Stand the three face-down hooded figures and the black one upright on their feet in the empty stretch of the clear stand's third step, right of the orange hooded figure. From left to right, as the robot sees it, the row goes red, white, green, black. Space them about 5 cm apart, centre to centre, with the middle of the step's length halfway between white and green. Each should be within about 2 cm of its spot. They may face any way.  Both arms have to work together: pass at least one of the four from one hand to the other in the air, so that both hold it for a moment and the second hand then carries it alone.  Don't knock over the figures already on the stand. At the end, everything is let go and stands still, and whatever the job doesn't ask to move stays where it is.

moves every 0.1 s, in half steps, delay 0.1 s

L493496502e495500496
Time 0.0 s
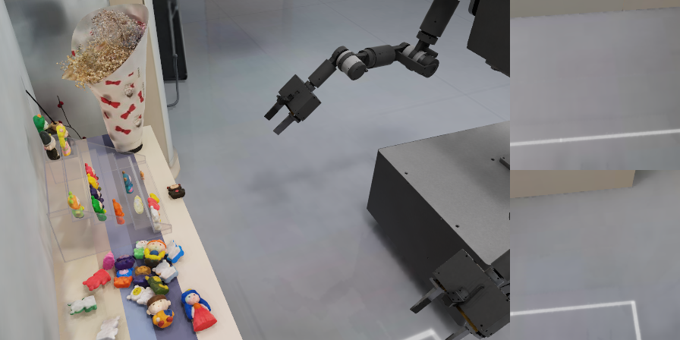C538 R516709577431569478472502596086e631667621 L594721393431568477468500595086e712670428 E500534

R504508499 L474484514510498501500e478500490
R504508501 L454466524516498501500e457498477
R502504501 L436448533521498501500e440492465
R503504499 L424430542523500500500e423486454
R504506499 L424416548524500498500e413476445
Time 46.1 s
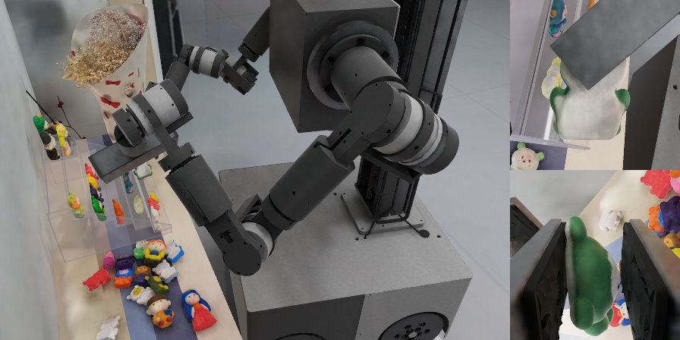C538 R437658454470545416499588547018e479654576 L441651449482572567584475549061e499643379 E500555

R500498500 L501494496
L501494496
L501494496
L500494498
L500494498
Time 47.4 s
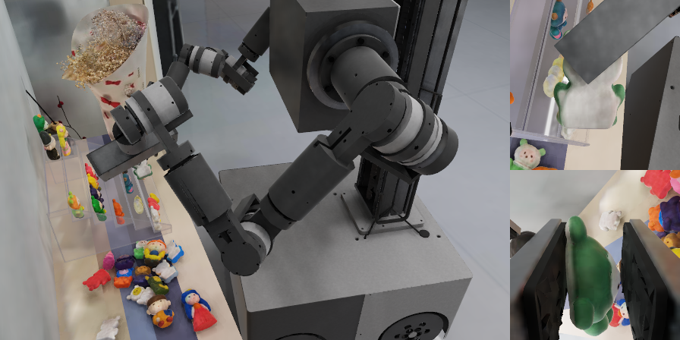C538 R437657454470545416499588547018e479654576 L441648447482571568584475549061e499641376 E500555

L473582434470512507500e502484456
L468610397458514507500e503476440
L468624362451516503500e506470432
L473626334449518501500e509464428
L485614318452516497500e513464431
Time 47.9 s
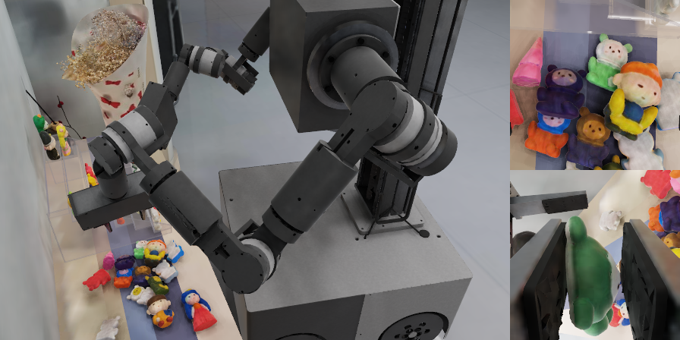C538 R437657454470545416499588547018e479654576 L435675421486590542591495541061e500636364 E500555

L498592323456514496500e515468442
L504564354466512496500e512474455
L505536407480506496500e507482473
L503512464492500499500e502492490
L499502494
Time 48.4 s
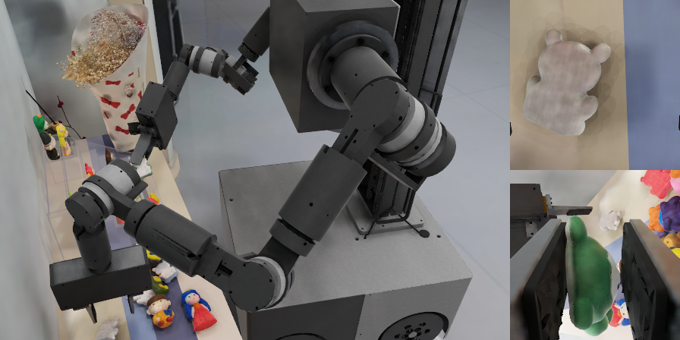C538 R437657454470545416499588547018e479654576 L434693384492599513595503532061e503629351 E500555

hold
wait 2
R495510507508496510500e489492504
R478540529537488533500e462472509
R448566562567482557500e435446510
R411566598585480570500e424426515
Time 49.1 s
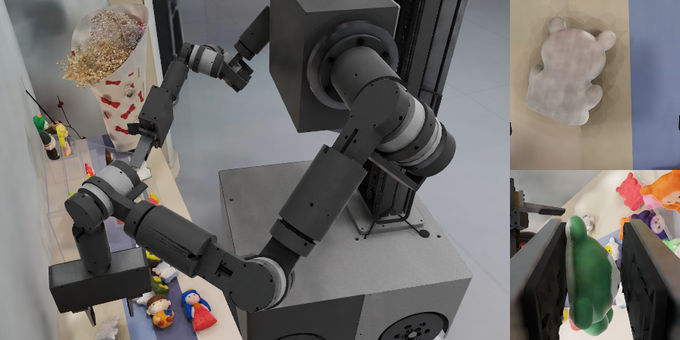C538 R436661456468551420487581557018e475651577 L434693383492599512595504532061e503629351 E500555

R386546623589484571500e428420517
R390520622577490559500e444428516
R425502586548496535500e467452512
R472498533518498511500e487482506
R495500505
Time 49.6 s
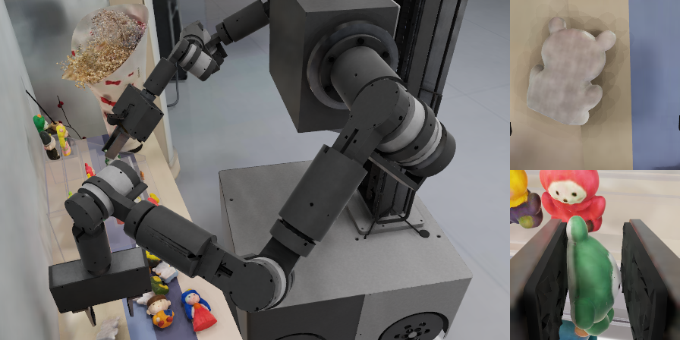C538 R412671484441570460451509587018e459633581 L434693383492599512595504532061e503629351 E500555

hold
hold
hold
R498512500 L498508498500498498509
R496524497 L495516493501496496509
R496524497 L495518493
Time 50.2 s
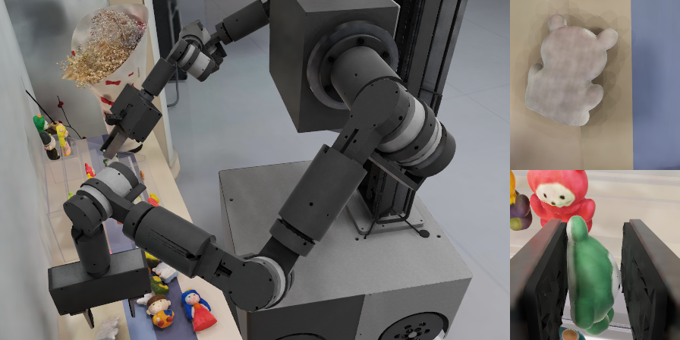C538 R410672484441570461450507587018e460633581 L434695383493599512594503533069e502629351 E500555

R496522497e519528495 L495516495502498498500
R496520497e521530494 L495514495502496498500
R500520498 L497514493
R498516498 L497512495500498498500
R498514498 L496510497
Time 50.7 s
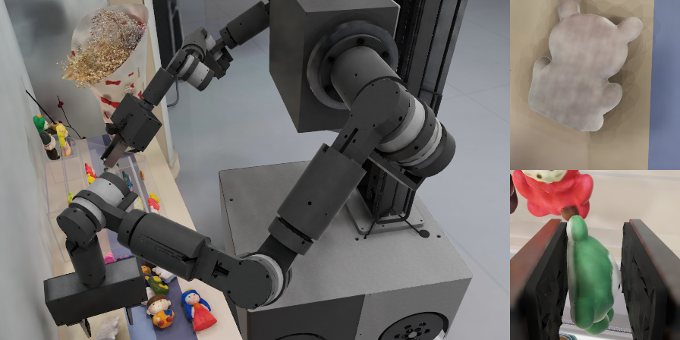C538 R409678484441570461450506587018e463638580 L433699381494599513593501536070e502629352 E500555

R498512498 L498510498500498498500
R498508500 L498506498
R500504500 L500506500
R500504500e511514498 L500508500
R500506500e511514498 L500510500
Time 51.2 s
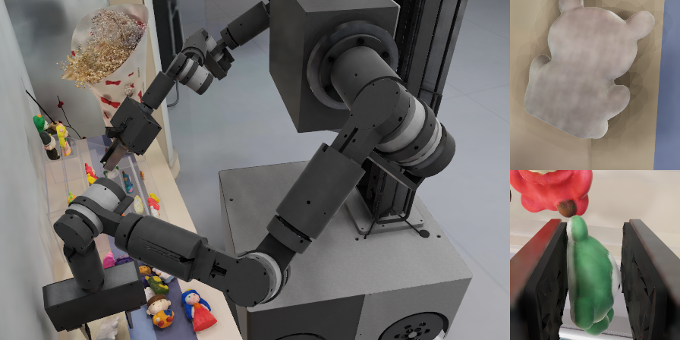C538 R409680483441570461450506586018e463639580 L432701380495599513593500537070e501630353 E500555

R500506500 L500510500
R500504500 L500508500
R500504500 L500508500
R500504500 L500508500
R500504500 L500508500
